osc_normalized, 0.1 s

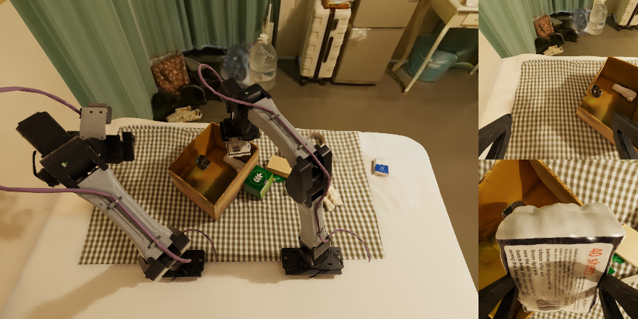R 351 9 255, 26 13 -96, 18 -98 -9, 71. L 208 319 441, 81 3 -59, 0 -100 -6, 90. Camera -195 -4 935, 56 1 -83, -1 -100 -2

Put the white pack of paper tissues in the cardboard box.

[-0.012, 0.037, -0.007, -0.027, -0.011, 0.112, -0.51, 0.000, 0.000, 0.000, 0.000, 0.000, 0.000, -1.00]
